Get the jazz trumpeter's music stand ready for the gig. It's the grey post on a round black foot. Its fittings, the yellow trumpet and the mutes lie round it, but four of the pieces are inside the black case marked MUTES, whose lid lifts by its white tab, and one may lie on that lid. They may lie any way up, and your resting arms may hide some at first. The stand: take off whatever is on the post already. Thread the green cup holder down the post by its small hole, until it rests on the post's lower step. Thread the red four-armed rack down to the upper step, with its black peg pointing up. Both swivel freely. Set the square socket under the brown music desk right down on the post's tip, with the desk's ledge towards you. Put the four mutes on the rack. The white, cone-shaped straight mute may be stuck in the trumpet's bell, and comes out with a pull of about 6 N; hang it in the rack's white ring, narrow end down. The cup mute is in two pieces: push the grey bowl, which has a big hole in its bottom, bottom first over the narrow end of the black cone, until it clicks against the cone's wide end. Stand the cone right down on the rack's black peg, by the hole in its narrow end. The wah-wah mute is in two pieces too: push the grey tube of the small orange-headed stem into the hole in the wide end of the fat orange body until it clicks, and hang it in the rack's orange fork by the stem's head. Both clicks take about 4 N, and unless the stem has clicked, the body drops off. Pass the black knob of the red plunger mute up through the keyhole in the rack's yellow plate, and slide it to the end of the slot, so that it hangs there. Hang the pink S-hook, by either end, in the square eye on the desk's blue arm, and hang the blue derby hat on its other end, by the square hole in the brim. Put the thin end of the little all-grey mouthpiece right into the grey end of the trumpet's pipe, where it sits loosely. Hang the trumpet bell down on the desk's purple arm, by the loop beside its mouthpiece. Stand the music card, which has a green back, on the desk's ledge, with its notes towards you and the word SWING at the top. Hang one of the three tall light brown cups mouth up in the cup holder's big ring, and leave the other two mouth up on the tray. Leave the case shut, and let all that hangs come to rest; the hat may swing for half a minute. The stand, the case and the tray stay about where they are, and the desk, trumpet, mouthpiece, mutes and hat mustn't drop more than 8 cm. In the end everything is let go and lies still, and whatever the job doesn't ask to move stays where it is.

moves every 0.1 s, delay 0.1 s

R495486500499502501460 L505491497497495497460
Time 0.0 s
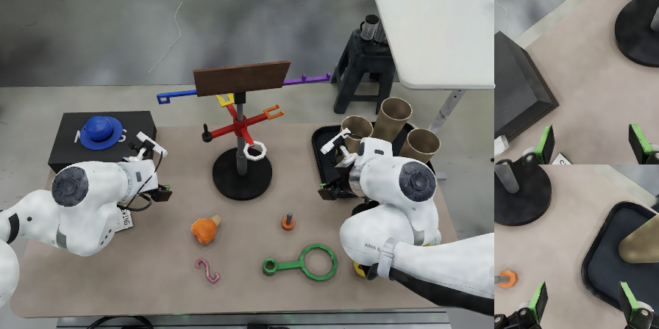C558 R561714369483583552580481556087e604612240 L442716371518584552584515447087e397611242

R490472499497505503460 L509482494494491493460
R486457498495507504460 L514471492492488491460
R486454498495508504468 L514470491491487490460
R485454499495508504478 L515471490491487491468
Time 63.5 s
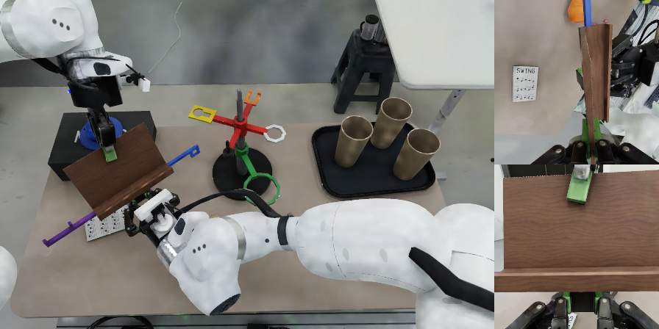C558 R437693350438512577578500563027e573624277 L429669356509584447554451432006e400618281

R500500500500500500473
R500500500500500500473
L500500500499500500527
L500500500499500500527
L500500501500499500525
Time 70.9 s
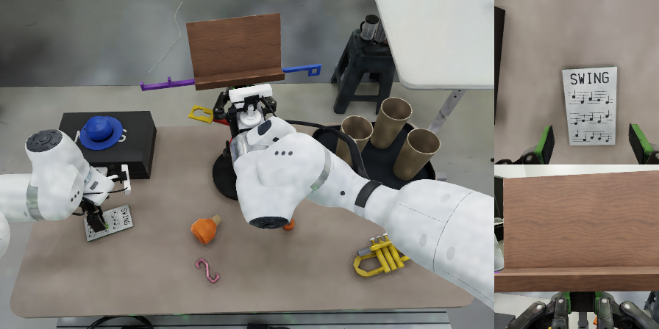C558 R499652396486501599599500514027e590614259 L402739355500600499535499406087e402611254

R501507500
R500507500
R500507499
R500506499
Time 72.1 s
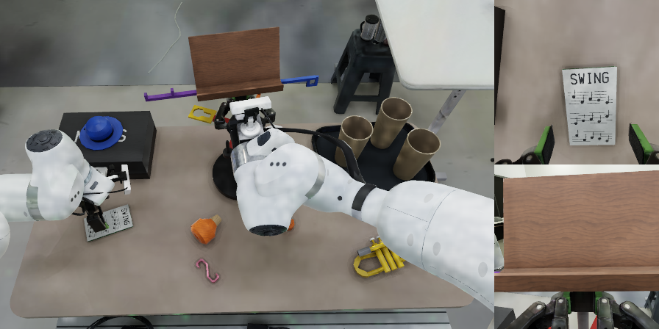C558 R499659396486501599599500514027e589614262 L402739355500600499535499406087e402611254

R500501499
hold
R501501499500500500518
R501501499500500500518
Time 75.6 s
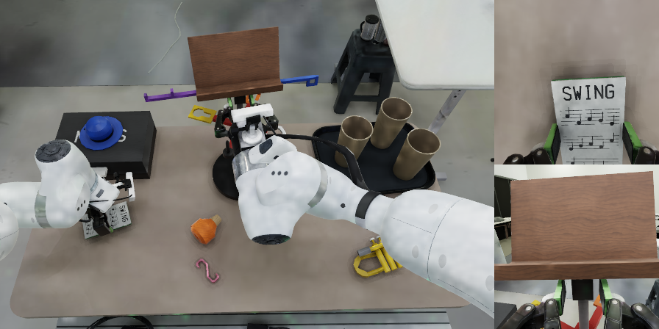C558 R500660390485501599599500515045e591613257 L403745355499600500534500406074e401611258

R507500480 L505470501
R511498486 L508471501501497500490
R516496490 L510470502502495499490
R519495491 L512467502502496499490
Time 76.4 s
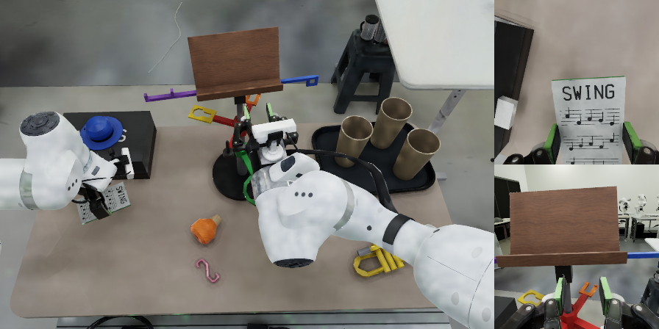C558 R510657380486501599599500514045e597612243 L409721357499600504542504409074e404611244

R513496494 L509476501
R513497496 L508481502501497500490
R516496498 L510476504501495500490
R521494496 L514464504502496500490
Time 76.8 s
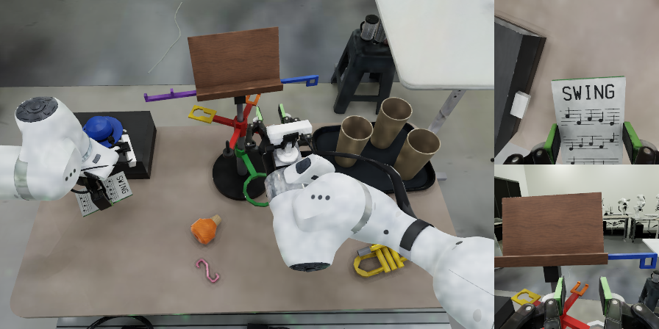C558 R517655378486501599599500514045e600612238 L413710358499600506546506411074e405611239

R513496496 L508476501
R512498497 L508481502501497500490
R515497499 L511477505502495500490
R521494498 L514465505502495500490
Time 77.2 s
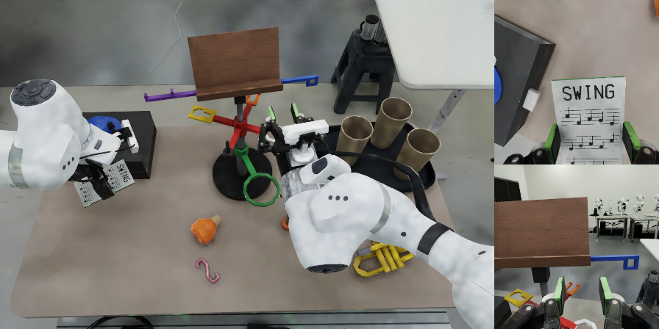C558 R523653377486501599599500514045e603612233 L417699359499600509550508414074e405611236

R513495497 L508477502501497500490
R511497498 L507480503501497500490
R513497499 L511476505502496500490
R518495499 L515466506503495501490
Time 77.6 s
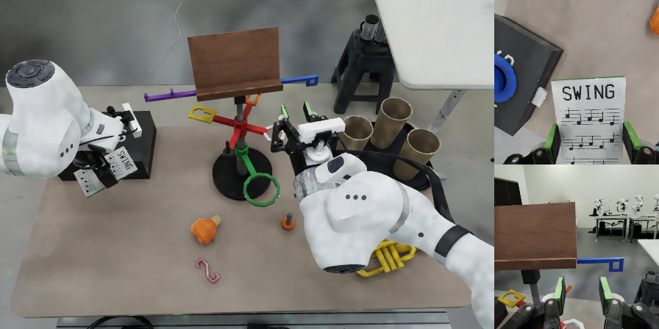C558 R530651376486501599599500514045e605613229 L421688361498599511555510417074e406612235

R511496499 L509478503501496501490
R508497499 L508481503501497501490
R510498500 L510475506502496501490
R515496499 L514466507503495501490
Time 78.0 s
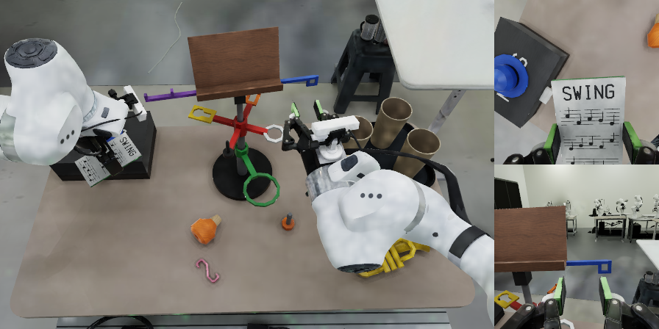C558 R535650376486501599599500514045e607614226 L426677362497599514560513421074e407612235

R510497499 L509479504501496501490
R508497499 L508482505501496501490
R508498500 L512476507503495501490
R512496499 L516466507504495501490
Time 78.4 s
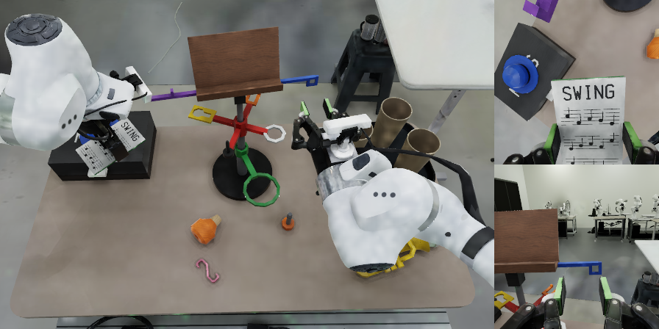C558 R539649375486501599599500514045e609615224 L430666364495598517565517426074e407611236

R508497499 L509479504501497501490
R506498499 L509482507501496501490
R507499499 L513477509503494501490
R509497499 L518467508504494502490
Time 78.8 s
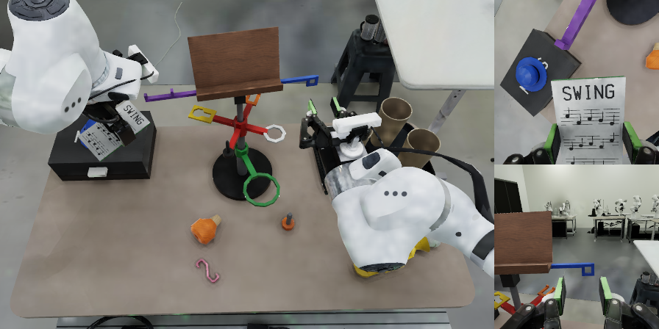C558 R543648375486501599599500514045e610615222 L435655366492597521569520431074e408611239

R506497499e498502494 L510479504502496501490
R505498499 L510482508502496501490
R506498500 L513478510504495502490
R508497499 L520468510504494503490
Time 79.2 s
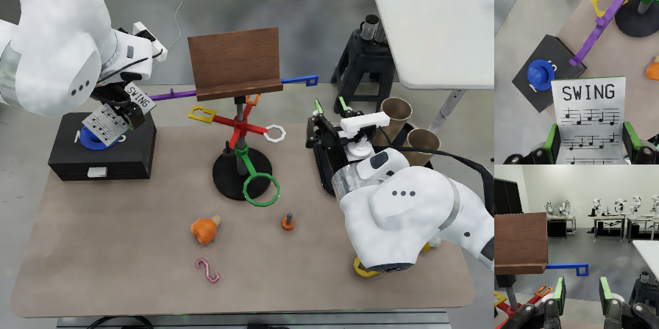C558 R546647375486501599599500514045e611616220 L441645369489596525573525437074e408611244

R505499499 L512480505502496501490
R505499499 L511482508503495501490
R505498500 L515478510505493502490
R507497499 L523470511505493503490
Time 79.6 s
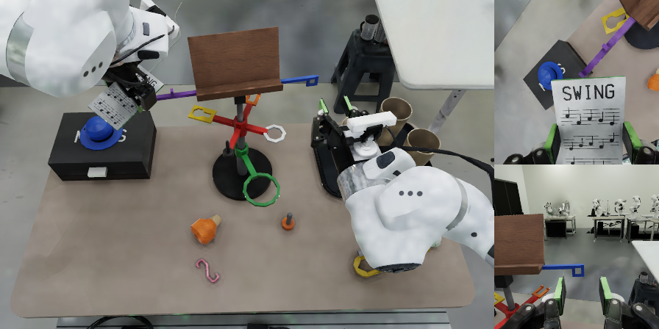C558 R548646374486501599599500514045e611616219 L447635371485594530577530444074e409611250

R504498499 L513482508502496502490
R504499499 L513484511505495499490
R505499500 L519479511509493496490
R506498499 L523476510509494496490
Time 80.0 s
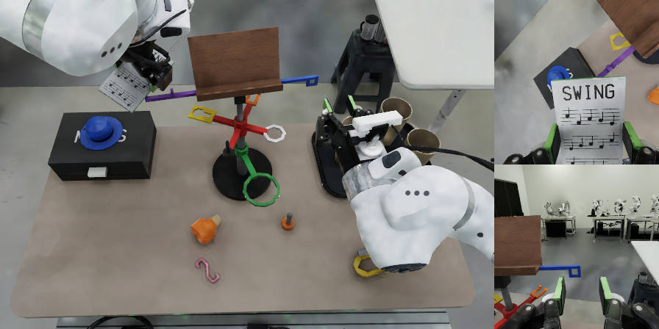C558 R550645374486501599599500514045e612617218 L455624376482591537583535456074e410612260

R506497498 L521481512509493495490
R507498499 L522483516512492493490
R505499500 L527483516514492492490
L526486514514492492490
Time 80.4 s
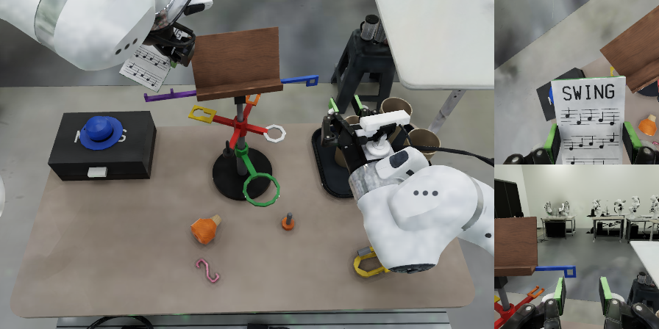C558 R553645374486501599599500514045e613617217 L463617380485586548589533469074e411613263

L526491516515492492490
L527495517515492492490
L526499516515492492490
L526501515516493492490
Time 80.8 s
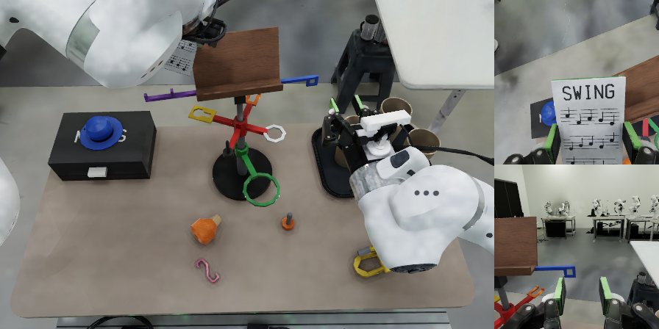C558 R553645374486501599599500514045e613617217 L475613387488576564596526487074e412613262

Re504500502 L525506516516493492490
Re505500502 L525509515516493493490
L525512515516494493490
L526515515517495492490
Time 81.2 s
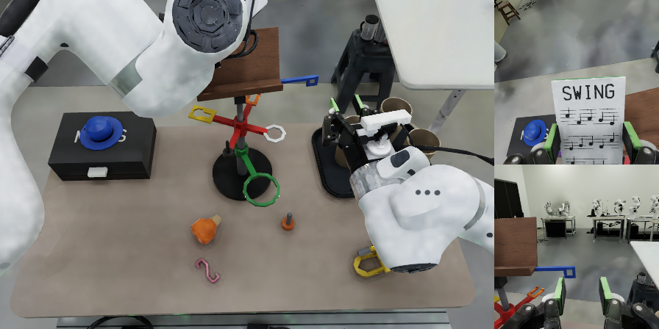C558 R553644374486501599599500514045e614617217 L485615393488560579599516503074e413613260

L524519514516495492490
L521519513514496493490
L514512509508497496490
L509510507506498497490
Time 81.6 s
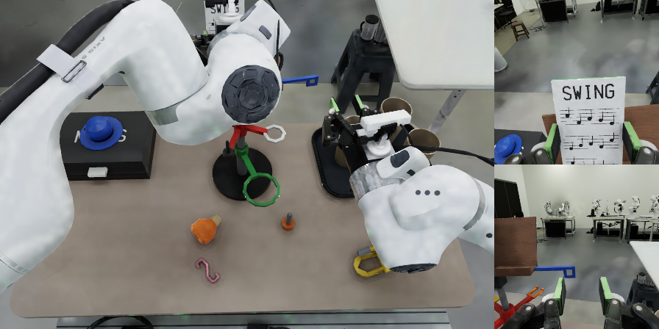C558 R553644374486501599599500514045e614617217 L494622398488544589599504511074e413613262

L508509505506498497490
L510513505506499498490
L507509504503500498490
L503506504
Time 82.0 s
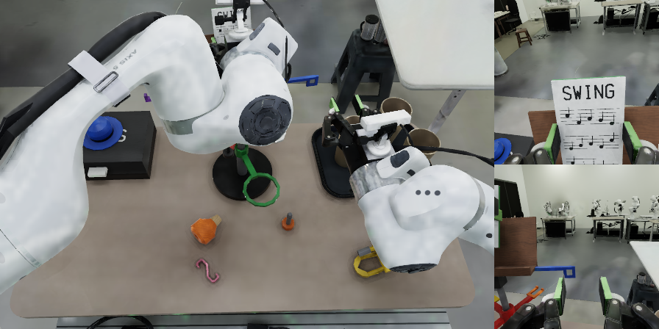C558 R553644374486501599599500514045e614617217 L497626400487538592599500514074e414614264

L501506503
L501509502
L501509502
L501508502
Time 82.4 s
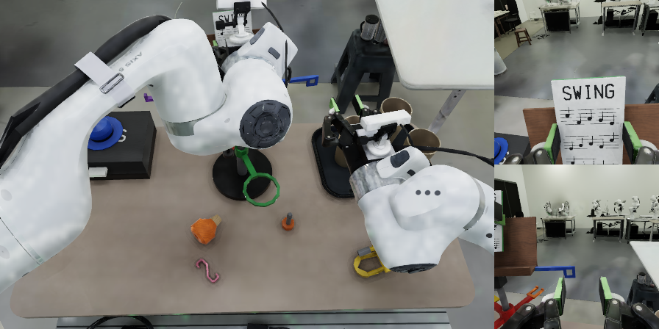C558 R553644374486501599599500514045e614617217 L498629401487538592599499514074e414614265

L501507503
L501505502
L501503502
hold
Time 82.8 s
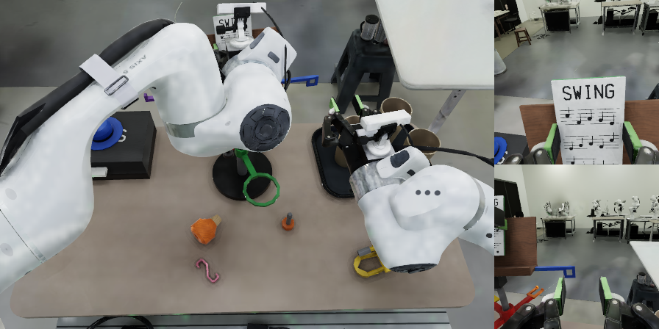C558 R553644374486501599599500514045e614617217 L498631401487538592599499514074e414614265

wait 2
L501506502
L501510504500501499490
L500510503
L500507503
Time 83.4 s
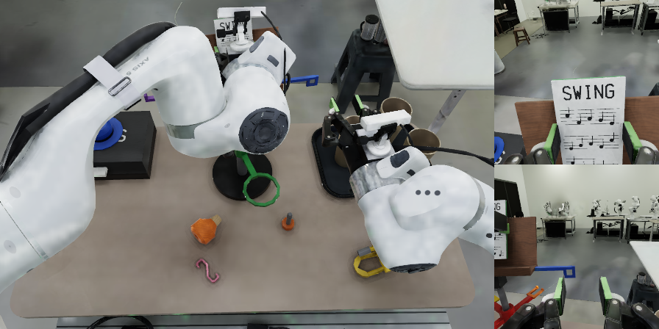C558 R553644374486501599599500514045e614617217 L498634402488538592599498513074e414614266

L500506501
L501507501
L500505501
L500505501
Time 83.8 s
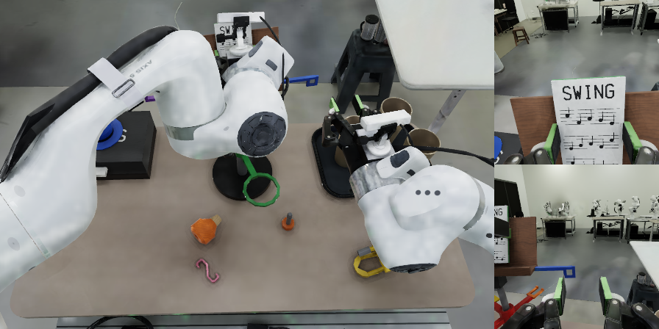C558 R553644374486501599599500514045e614617217 L498636403488538592599498513074e414614266

L500506501
L501505500
hold
L501499500500500500514
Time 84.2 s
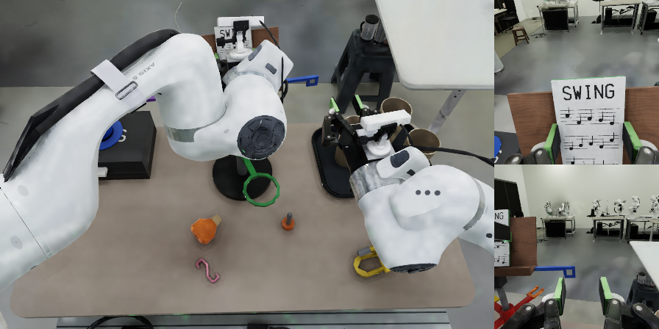C558 R553644374486501599599500514045e614617217 L498638403488538592599498513074e414614266

L500499500500500500514
L500500500500500500514
L500500500500500500507
hold
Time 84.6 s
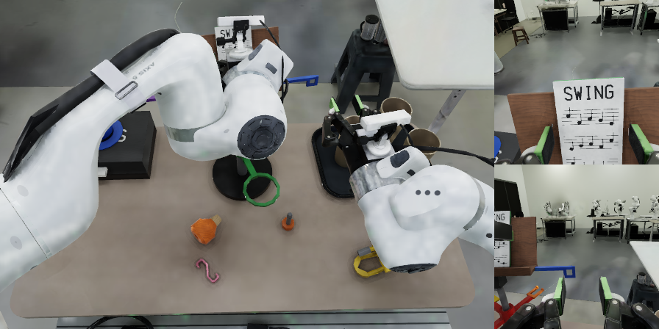C558 R553644374486501599599500514045e614617217 L498638403488538592599498513087e414614266

hold
L501496490
L502493481
L503492470
L503495468
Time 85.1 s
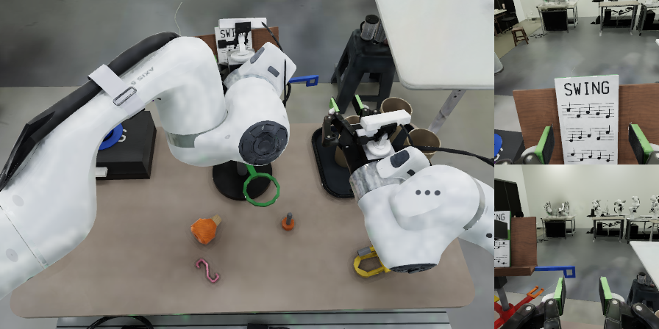C558 R553644374486501599599500514045e614617217 L499636398489537592599498513087e414614262

L504509471498499499500
L504520475498498498500
L505526477498498499500
L506524477498498499500
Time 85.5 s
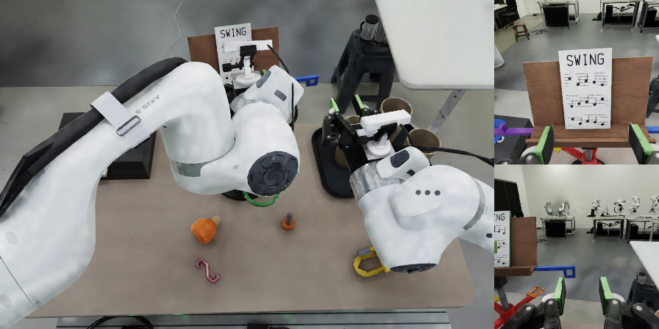C558 R553644374486501599599500514045e614617217 L501640386488539591599497514087e414612254

L506523477498498498475
L505525478498498498475
L505526479499498499477
L506525478499498499488
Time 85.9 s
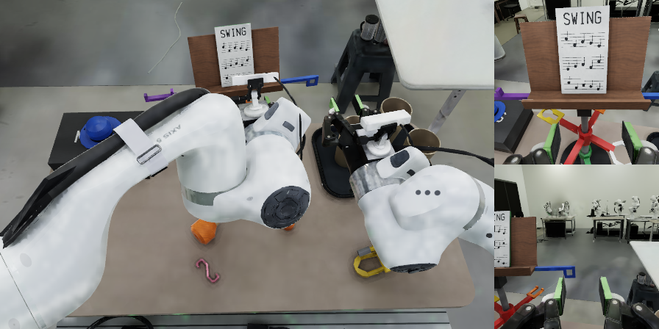C558 R553644374486501599599500514045e614617217 L504651377487542590598495517070e414612251

L507525479499498499500
L506525481498499499500
L507526482
L508527482498499499500
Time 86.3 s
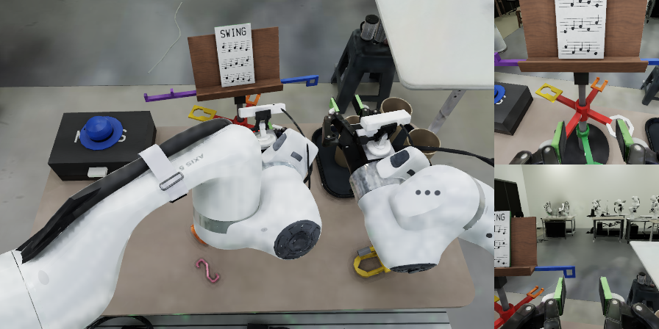C558 R553644374486501599599500514045e614617217 L507661368486544589598494519062e415612250

L508527482
L508527484499499499500
L508528485
L509528485499500499500
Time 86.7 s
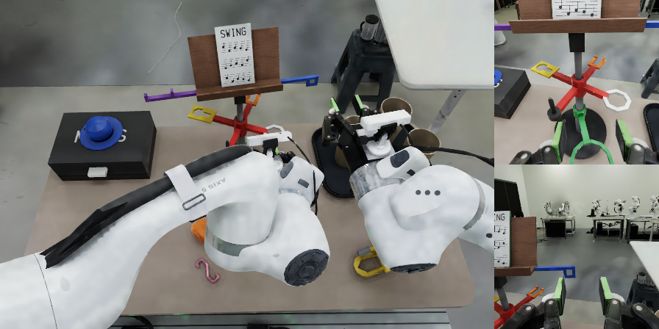C558 R553644374486501599599500514045e614617217 L510673361485546587598494520062e416612252

L509528485
L508528486499500500500
L509529487
L510529488499500500500
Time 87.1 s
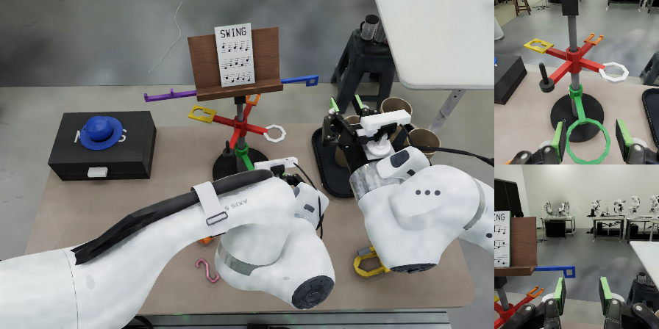C558 R553644374486501599599500514045e614617217 L514685355486548587598493519062e418613257

L510529488499501500500
L509529489
L509528489499501500500
L510529489
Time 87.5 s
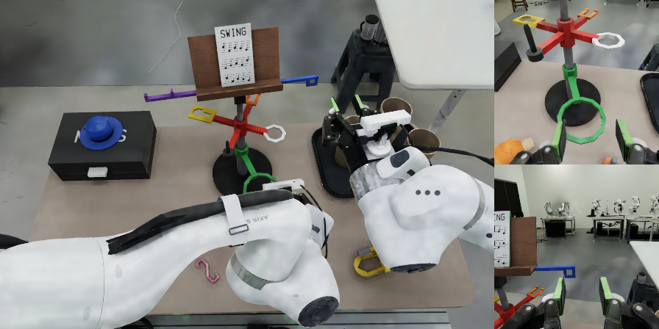C558 R553644374486501599599500514045e614617217 L518698349487549586598494518062e421616264

L510529491499502500500
L510530491
L510530492500502501500
L510529492500502501500
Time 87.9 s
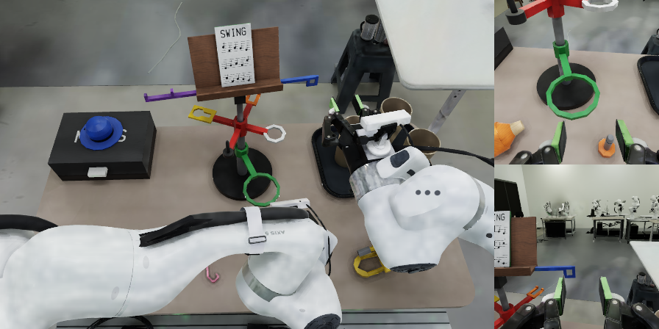C558 R553644374486501599599500514045e614617217 L523711345489551586599495515062e425619272

L511529492500503501500
L510529493500503501500
L511530493500503501500
L511529494500503501500
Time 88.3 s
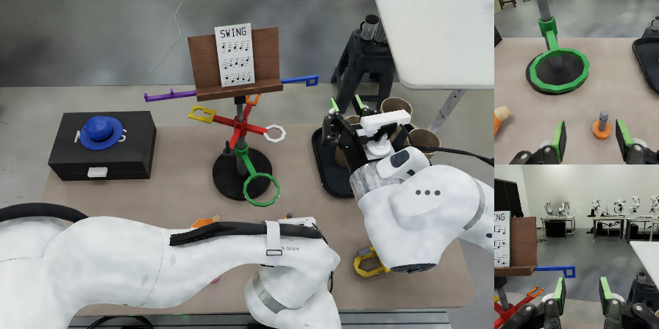C558 R553644374486501599599500514045e614617217 L527724341492551586599497511062e431624279

L506516497
L505514497500501501500
L506514497500502501500
L507519496
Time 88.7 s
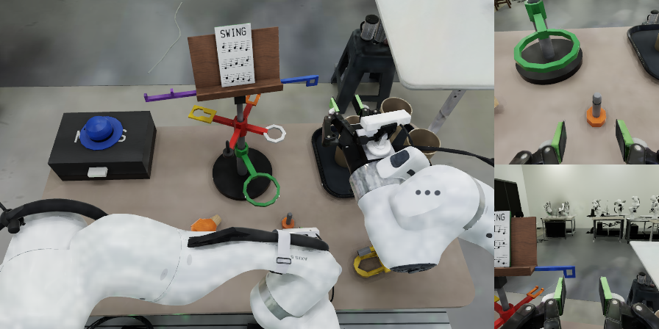C558 R553644374486501599599500514045e614617217 L530732339494551586600499508062e435628282

L504512499500501500500
L502505505
L501504508
L501507508
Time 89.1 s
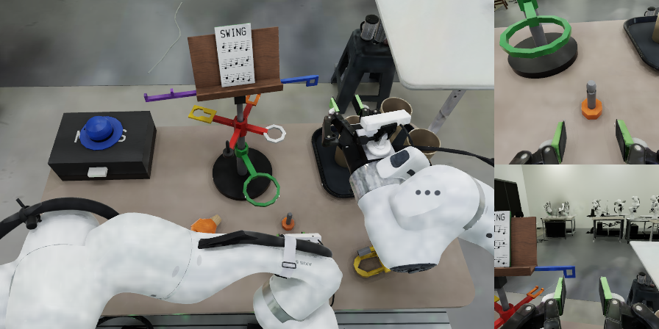C558 R553644374486501599599500514045e614617217 L531737339495551586600499506062e437631284

L502506506
L501505505
L501505506500500500500
L501505506
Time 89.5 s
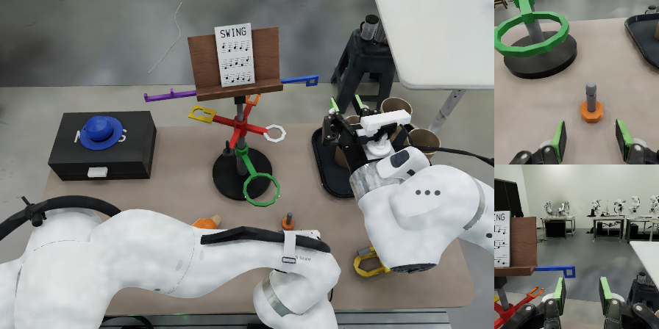C558 R553644374486501599599500514045e614617217 L531739342495551586600500506062e438633286

L501504505
L501501502
hold
hold
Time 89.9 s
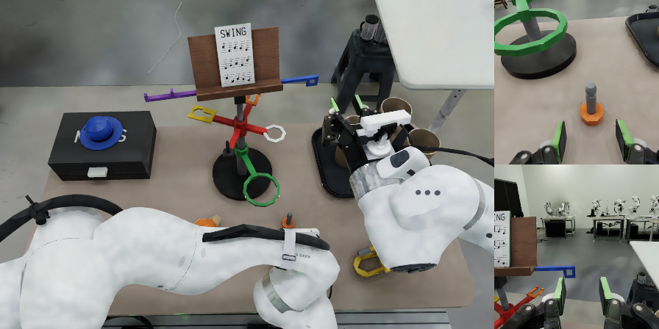C558 R553644374486501599599500514045e614617217 L531741343495551586600500506062e439634287

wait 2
L500505508
L501509514
L502511516
L502506508
L501502505
